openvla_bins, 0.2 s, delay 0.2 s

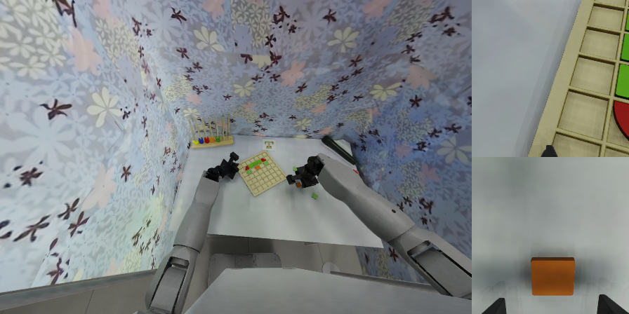R 350 136 850, 0 54 84, -25 -82 52, 48. L 8 47 922, 58 -22 78, 71 60 -37, 0. Base. Camera 824, 0 -53 -85

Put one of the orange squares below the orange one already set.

125 134 136 127 128 128 140 128 128 128 127 127 129 0 128 128 128
